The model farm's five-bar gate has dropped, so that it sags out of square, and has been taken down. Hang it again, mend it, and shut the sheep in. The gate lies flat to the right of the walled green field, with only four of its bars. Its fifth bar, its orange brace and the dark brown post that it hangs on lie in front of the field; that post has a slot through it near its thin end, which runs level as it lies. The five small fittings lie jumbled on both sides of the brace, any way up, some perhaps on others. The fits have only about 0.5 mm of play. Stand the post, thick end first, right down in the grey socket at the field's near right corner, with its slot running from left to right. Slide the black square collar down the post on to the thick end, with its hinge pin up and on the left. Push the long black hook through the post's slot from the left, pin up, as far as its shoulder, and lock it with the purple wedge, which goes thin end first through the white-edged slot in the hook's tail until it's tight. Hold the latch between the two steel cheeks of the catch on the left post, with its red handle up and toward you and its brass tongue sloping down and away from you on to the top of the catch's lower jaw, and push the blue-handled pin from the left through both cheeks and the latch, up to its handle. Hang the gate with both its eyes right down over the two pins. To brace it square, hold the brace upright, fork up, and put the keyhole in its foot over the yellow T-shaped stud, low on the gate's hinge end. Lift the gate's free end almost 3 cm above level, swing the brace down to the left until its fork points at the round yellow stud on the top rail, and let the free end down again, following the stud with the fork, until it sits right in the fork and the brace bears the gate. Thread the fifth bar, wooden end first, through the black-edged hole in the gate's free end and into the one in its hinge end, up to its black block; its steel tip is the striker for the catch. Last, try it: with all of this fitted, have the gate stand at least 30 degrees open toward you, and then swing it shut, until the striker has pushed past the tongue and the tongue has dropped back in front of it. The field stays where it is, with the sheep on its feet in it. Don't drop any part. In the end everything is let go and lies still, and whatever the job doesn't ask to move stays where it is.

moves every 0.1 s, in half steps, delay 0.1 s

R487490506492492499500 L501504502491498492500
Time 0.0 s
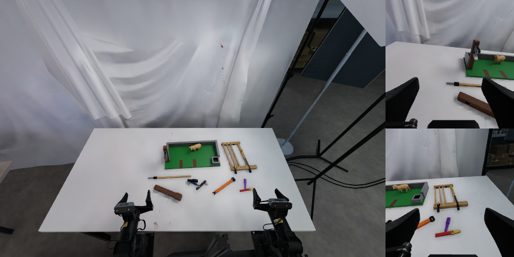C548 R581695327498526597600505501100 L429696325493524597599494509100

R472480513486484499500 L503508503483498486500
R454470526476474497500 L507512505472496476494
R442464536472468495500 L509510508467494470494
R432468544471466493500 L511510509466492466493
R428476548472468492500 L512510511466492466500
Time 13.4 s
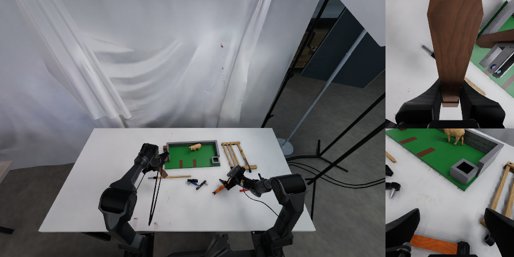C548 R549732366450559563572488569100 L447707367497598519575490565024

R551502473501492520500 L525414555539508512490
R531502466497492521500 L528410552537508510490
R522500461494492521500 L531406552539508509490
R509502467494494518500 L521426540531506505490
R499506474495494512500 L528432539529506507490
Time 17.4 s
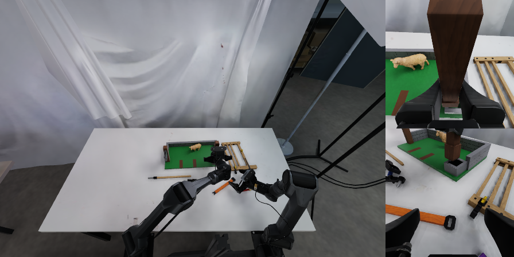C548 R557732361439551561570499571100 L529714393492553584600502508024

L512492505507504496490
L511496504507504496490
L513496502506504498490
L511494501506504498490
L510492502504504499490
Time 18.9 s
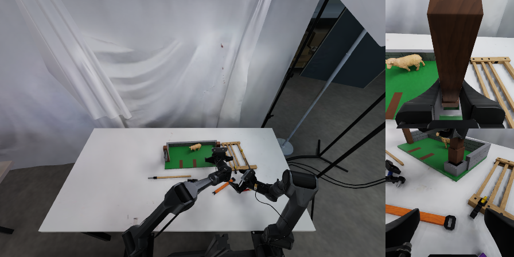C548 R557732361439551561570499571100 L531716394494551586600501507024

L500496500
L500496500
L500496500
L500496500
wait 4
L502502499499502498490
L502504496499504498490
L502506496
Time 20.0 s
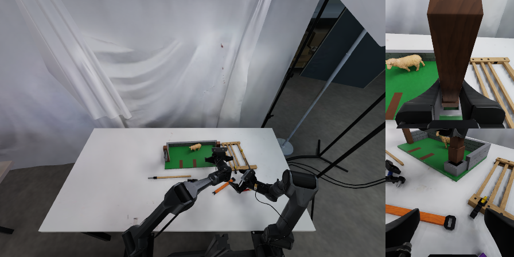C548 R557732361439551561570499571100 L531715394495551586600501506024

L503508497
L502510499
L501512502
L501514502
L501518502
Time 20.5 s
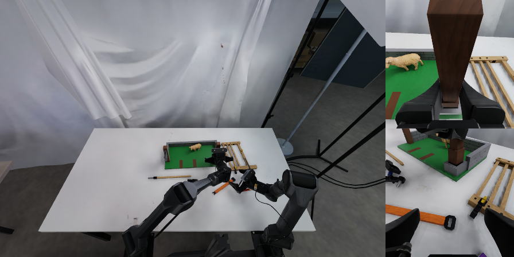C548 R557732361439551561570499571100 L531716394496551586600499505024

L498518501
L498516501
L498516501
L498516501
L498514501
L498514501
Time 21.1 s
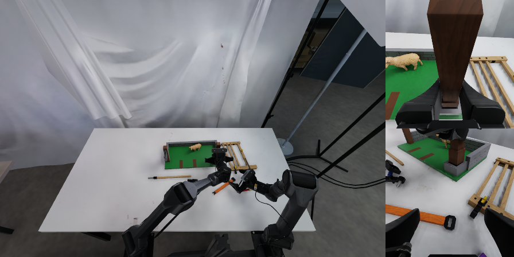C548 R557732361439551561570499571100 L532716394496551586600499505024

L498512501
L498508501
L498506501
L498506501
L498506501
L498506501
L498506501
L498504501
L500504500
L500504500
L500504500
hold
L500494500
L498484501
L497480500
L497480500
L497482500
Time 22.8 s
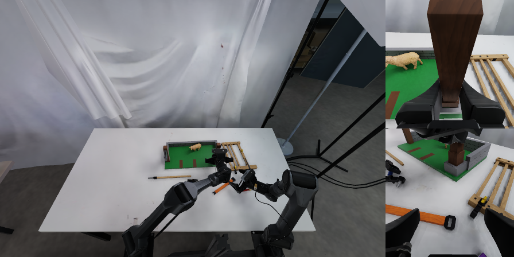C548 R557732361439551561570499571100 L532718393496551586600501504024

L497484500
L497486500
L496488501
L497490500
L499490498
L500490497
L502490496
L500490497
L499490498
L497492500
L496492501
L496492501
L494494502
L497494500
L499494498
L499494498
L502494496
L502494496
L500496497
L497496500
L496496501
L495496504
L495496504
L498498501
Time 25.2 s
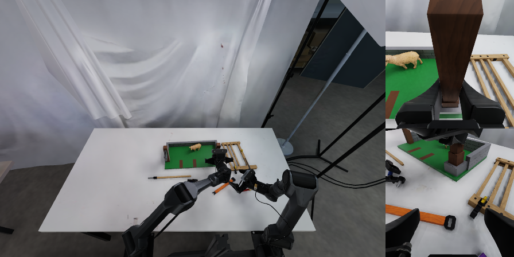C548 R557732361439551561570499571100 L532718393496551586600500505024

L498500501
hold
hold
L498494501
L498494501
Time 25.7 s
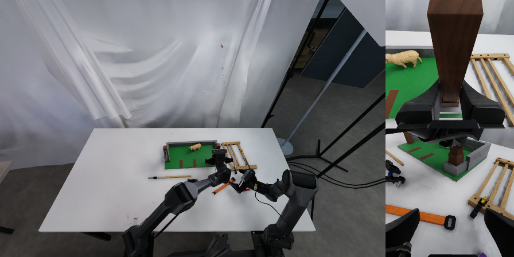C548 R557732361439551561570499571100 L532719393496551586600500505024

L498494501
L498494501
L498494501
L498494501
L498496501
L500496500
L498496501
L498496501
hold
L500496500
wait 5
L500506500
L500514500
L500518500
L500518500
L500522500
L500526500
L500530500
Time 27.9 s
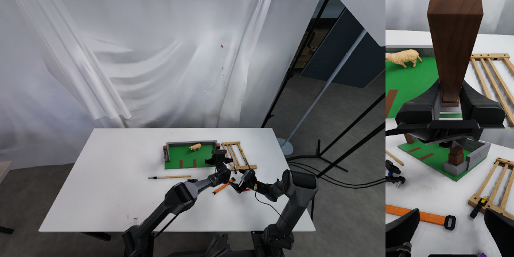C548 R557732361439551561570499571100 L532720393496551586600499505024

L500532500
L500528500
L500526500
L500522500
L500522500
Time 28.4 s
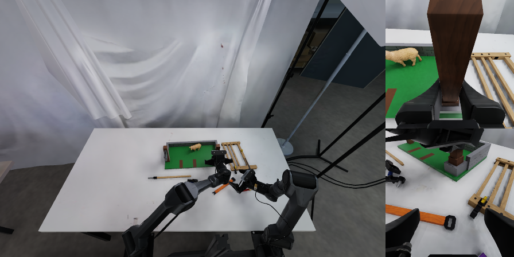C548 R557732361439551561570499571100 L531721393496550586600499505024

L498520501
L500520500
L500520500
L500518500
L500516500
L498516501
L499516498
L497514497
L497514497
L497512497
L497512497
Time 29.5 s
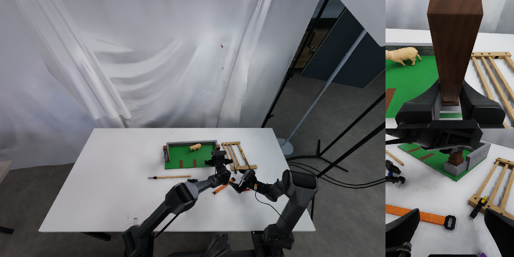C548 R557732361439551561570499571100 L532722393496550587600499505024

L497512497
L497512497
L497512497
L497510497
L497510497
L499510498
L499508498
L499508498
L499508498
L499506498
L499506498
L499506498
L499506498
L499506498
L499504498
L499504498
L499504498
L499504498
hold
L500508500
L500510503
L500510503
L500508503
L500508503
L500508503
L500508503
L500508503
L500508503
L500508503
L501506502
L503504503
L503504503
L503504503
L503504503
L503504503
L503504503
L503504503
L503504503
L503504503
L503508503
L501510502
L501512502
L498516501
L498516501
L498516501
L498514501
L498514501
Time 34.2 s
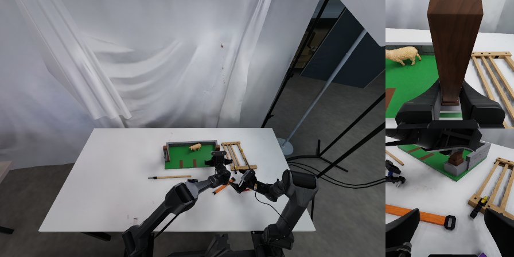C548 R557732361439551560570499571100 L531722393496550587600499505024

L498514501
L498514501
L498514501
L498514501
L500506500
L500500500
L500500500500500500514
L500502500500500500512
L500502500500500500510
L503480503
L508458506506500492500
L509454508508498491500
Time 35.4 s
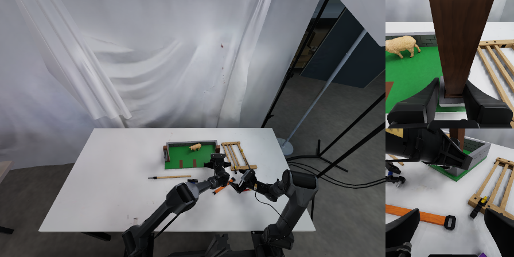C548 R557732361439551560570499571100 L530729392495553585600503504035

L509458508506498492500
L508462506508498494500
L504472505505500496500
L501484502
L501492502
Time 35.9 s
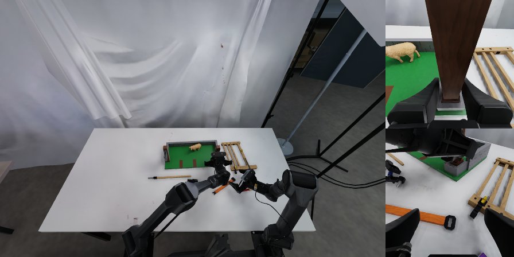C548 R557732361439551560570499571100 L532724393497551586600500504035

hold
hold
hold
hold
L501490476
L503478453
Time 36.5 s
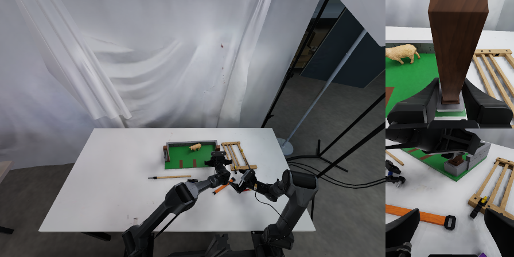C548 R557732361439551560570499571100 L531723393497551586600499504035

L498476442495506507500
L501482436492514512500
L497498447487522519500
L492514457482528525500
L492524460479534528500
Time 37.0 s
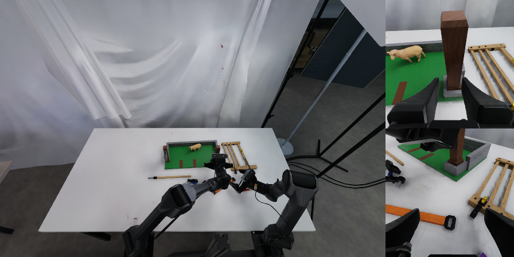C548 R557732361439551560570499571100 L530718384498553585600507498035

L494526458478538526500
L491524458479540525500
L488522458481540524500
L485520458482540523500
L485520455482540523500
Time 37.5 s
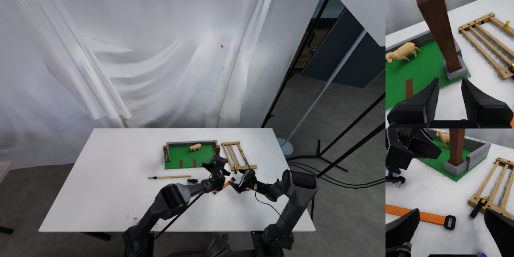C548 R557732361439551560570499571100 L528721376508564577593524471035

L484518450483542520500
L483518449484542519500
L483516446486544517500
L484516443487544516500
L482514442489546515500
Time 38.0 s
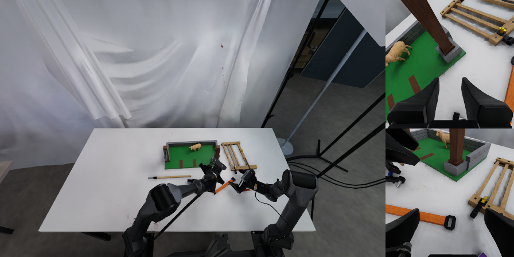C548 R557732361439551560570499571100 L523722367517572567576533444035

L481512440490546513500
L480510439493546511500
L480508436494548508500
L479506434495548507500
L477504433497548505500
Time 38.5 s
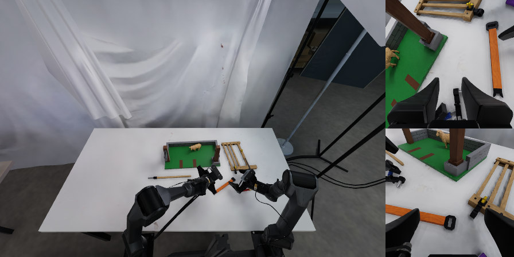C548 R557732361439551560570499571100 L518723356529578556550538422035

L476504434501546504500
L474504438503546503500
L465512456507546502500
L458516472511548501500
L446524495513544497500
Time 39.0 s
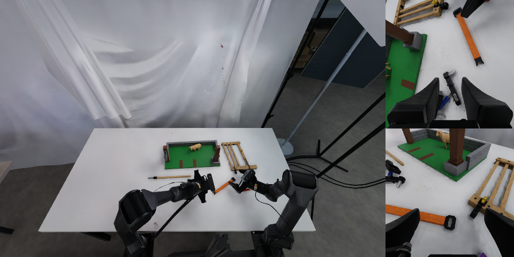C548 R557732361439551560570499571100 L511723346541579546521542411035

L444526508517542496500
L460520508515532496500
L467512507516524491500
L468508506514518491500
L470508505515518493500
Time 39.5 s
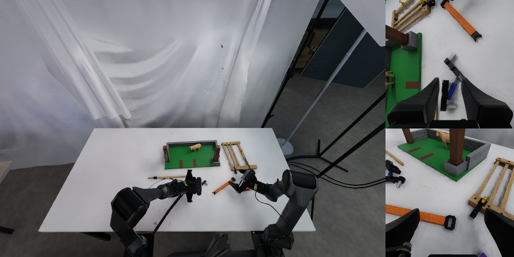C548 R557732361439551560570499571100 L500727348552574542498550414035

L473506505512512493500
L482506500508510494500
L485506497506506492500
L486506496505506493500
L485506494505506493500
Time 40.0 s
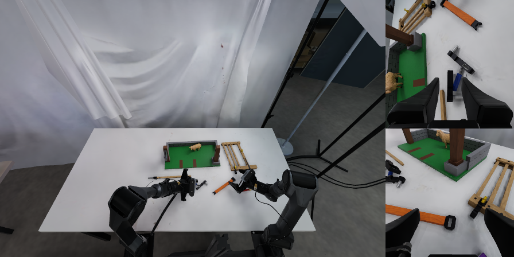C548 R557732361439551560570499571100 L495727350557569544492558419035

L486506496505504493500
L485506494505506493500
L489508493503506495500
L494508492
L499508490
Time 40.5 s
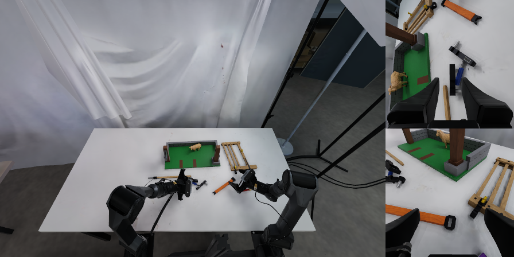C548 R557732361439551560570499571100 L492727351560566546491562422035

L502508490
L502508490
L502508490
L501506492
L502502496
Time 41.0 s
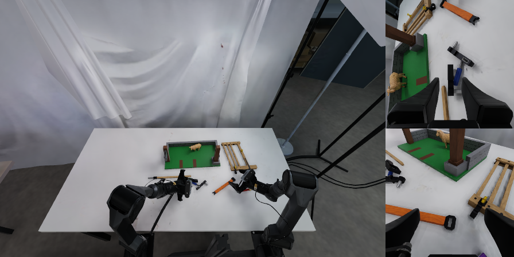C548 R557732361439551560570499571100 L492728350561565545491562422035

L500500500
hold
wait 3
L511510509500500497500
L520518517499500496500
L525520523
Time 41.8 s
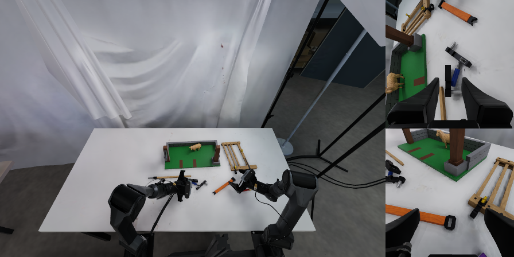C548 R557732361439551560570499571100 L492730350562566543491561421035

L522508523
L522504520503500495500
L523502518
L523502518
L520500514
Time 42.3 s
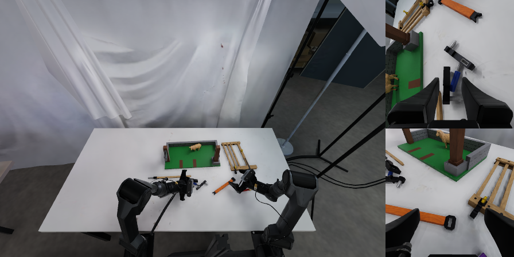C548 R557732361439551560570499572100 L495734353563565543493560420035

L519500513
L520500514
L522500513
L519498513
L515496508
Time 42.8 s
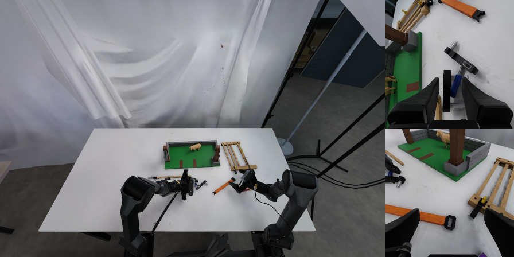C548 R557732361439551560570499572100 L497736354563565543493560420035

L512492508
L511492507
L511492507
L511492507
L508492506
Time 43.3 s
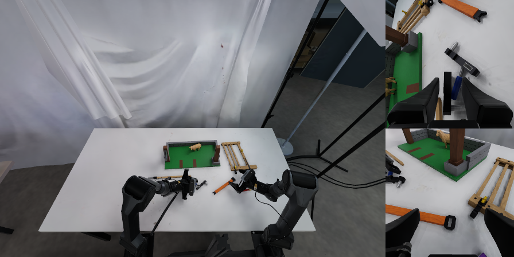C548 R557732361439551560570499572100 L498736355563564543493560421035

L505496503502500499466
L501498502500500500466
L500498500500500500480
L499502498498500501490
L499502498500500500490
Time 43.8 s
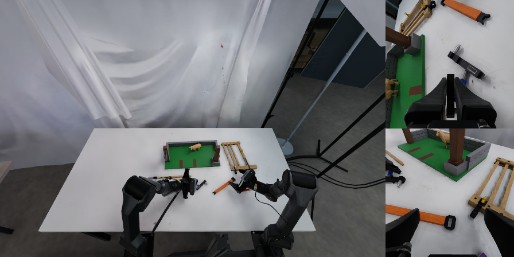C548 R557732361439551560570499572100 L499735355564563544493561421011

L499502498500500500490
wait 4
R515500511504506492500 L499472498
R531500524507512481500 L499446498
R552498537508520469500 L488436510496486498490
R567494546509526461500 L480440522493476495490
R576488546508530460493 L471452534491464492490
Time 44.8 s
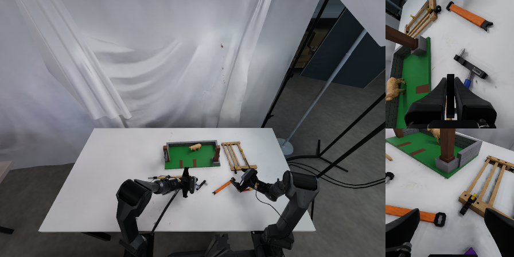C548 R562732364448555565574491567100 L498728356563563545496560420011

R580484545506532458493 L465460540489458491490
R583476540505534459492 L460464539488452489490
R584470531501534460495 L458466538487450485490
R581464515494536465493 L459466532486450483490
R576460504488538471494 L461468525485452482490
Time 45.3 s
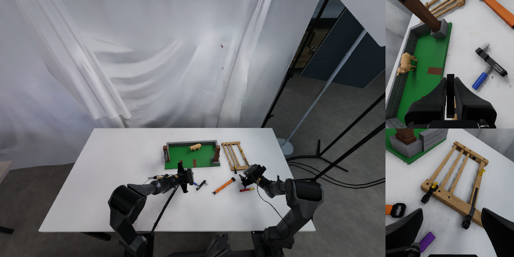C548 R578730370480564574581468550089 L491722362552564557523553419011

R552458477480538483490 L463470518482454481490
R528458458472536495493 L466470513482456481490
R487460448469524510491 L471472509483460480490
R456462445471512522494 L475474505483464480490
R449468454478504524500 L481478503486472483490
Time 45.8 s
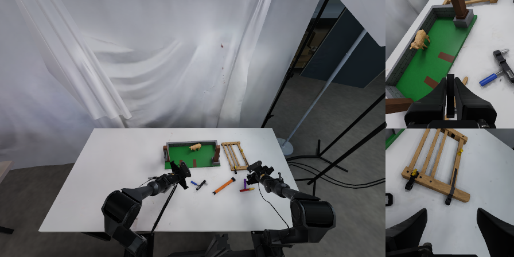C548 R585722363502577564587467536075 L484719364540566563553540425011

R438466461485496529495 L484480500486474483490
R426462465489490533495 L486480499487474482490
R419458469490488532500 L486480499487474482490
R416454471495484531500 L489478496486474480490
R416452471497482531500 L491480492483474480490
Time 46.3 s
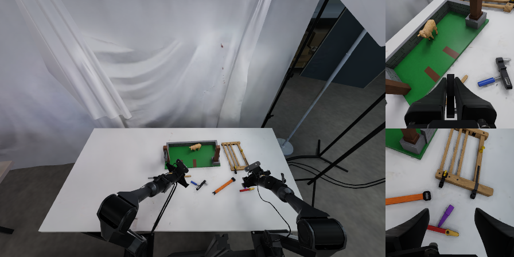C548 R573717355486583555590488541069 L481717364536568564569526433011

R419450472497482531500 L492480491483474480490
R417444473500480531493 L495480488485476479490
R417440473501478533493 L497480487485476479490
R420440473503478531500 L498480488485478479490
R422436472505476530500 L501480486483480477490
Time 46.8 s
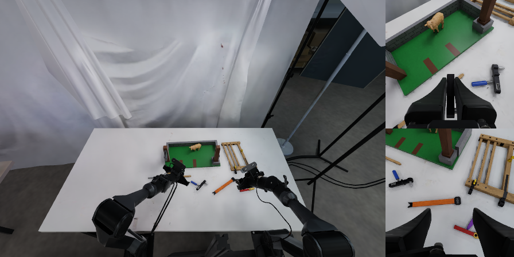C548 R559709349464579550586507551063 L479715361534571562582510444011

R420432470506476532500 L504480483482480476490
R426432471507476530500 L506478485483482477490
R426428468509476529495 L509478482483484477490
R428424467510474531495 L510476481484484474490
R433426467510476528500 L510476481485484476490
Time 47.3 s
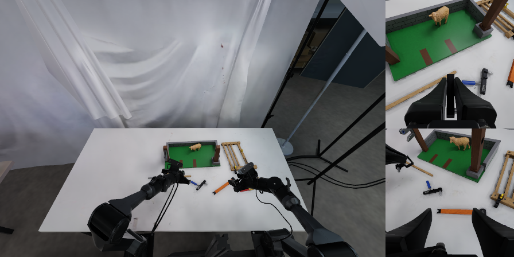C548 R545698343443568546575521563059 L480712357536574557590489458011

R435422463512474529500 L514476480484486474490
R435418460513474531500 L518476477481486474490
R439420462514474530500 L518476477482488476490
R442416460514474530495 L520472478484488474490
R445412457517472530495 L522468476484488472490
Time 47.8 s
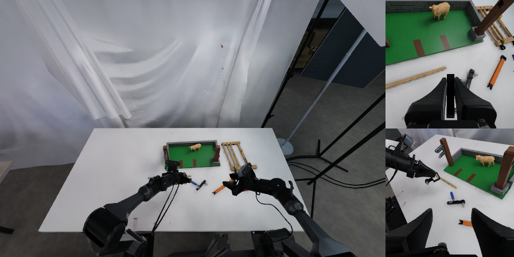C548 R535688337428556541563528573058 L482710354541574553591472469011

R450416456516474528500 L523468478484488472490
R453414453517474530500 L526466475481490471490
R455410449517474530500 L528464474480490470490
R460414453518476527500 L528466474484492472490
R464416452518476527500 L531458471481492469490
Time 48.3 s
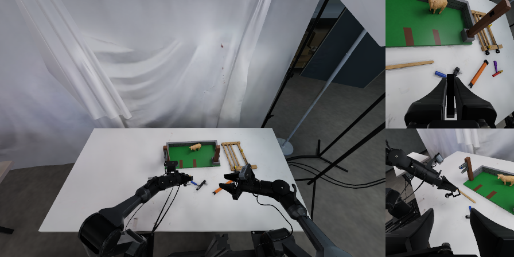C548 R527675330415539534547531583055 L486705349549572548587453483011

R467418452519476526500 L535452468479490463490
R475436461515482521500 L542444462475492458490
R484454474512486514500 L545438460475492455490
R489468483506492508500 L545432460477494454490
R491474486505492506500 L545428460477496454490
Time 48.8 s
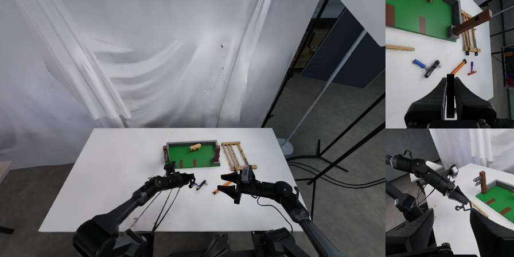C548 R523667325408528529537529588055 L493697343562565543573432499011

R493476488505494506500 L545422460477498451490
R494478490505494506500 L545420460477500451490
R495480491504494505500 L543412458479502450490
R496486493 L539410459481504453490
R499492496 L528430468487504466490
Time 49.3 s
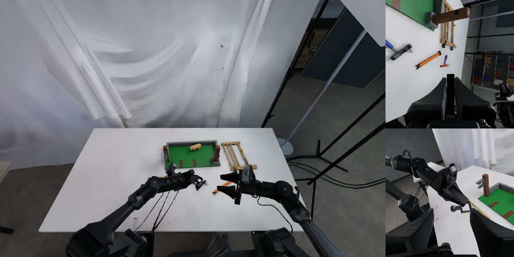C548 R522664324407525526533528590055 L501683337579548538546412516011

L524436472490506469490
L521440475492506472490
L519440473492506472490
L516442476495506475490
L513454481496506483490
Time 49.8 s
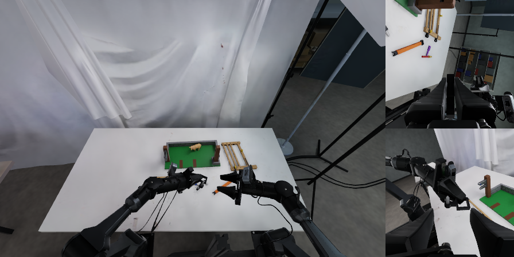C548 R522664323407525526532528590055 L504674334586537535531407522011

L511460483497506484490
L510462481498506486490
L510462481498506486490
L510462481498506486490
L510462481498506486490
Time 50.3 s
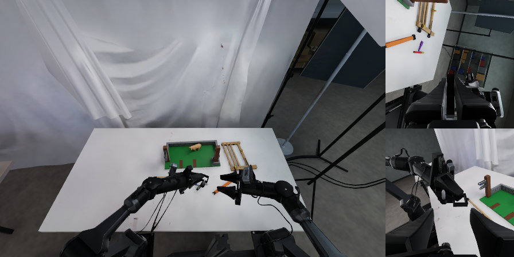C548 R522664323407525526532528590055 L505670333588532534525406525011

L509462479500508484490
L509466482501508489490
L506472485502506490490
L504476489503506495490
L504478489503506495490
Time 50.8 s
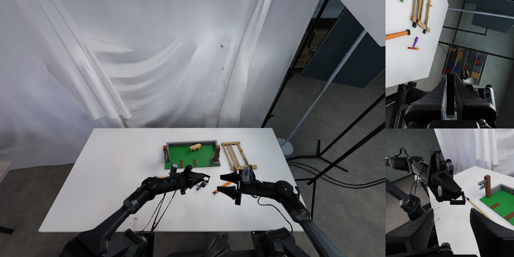C548 R522664323407525526532528590055 L506668331590528533520406527012

L504480489503506495490
L504480489503506495490
L504484492503504497490
L502488496
L499494498
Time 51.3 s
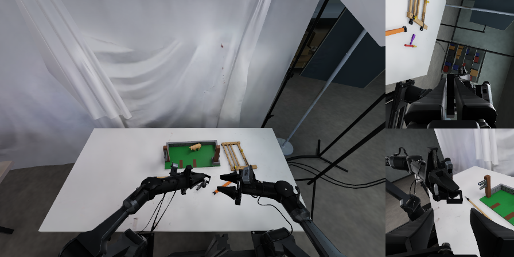C548 R522664323407525526532528590055 L507665330591526531519405525012

hold
hold
hold
hold
hold
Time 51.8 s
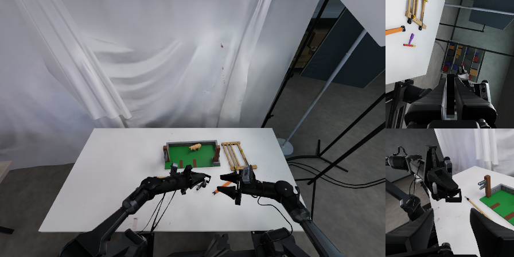C548 R522664323407525526532528590055 L507665330591526531519405525012

hold
hold
R485504507498502501490
R472506513498504501490
R474508516498504501494
R477508522498506501500
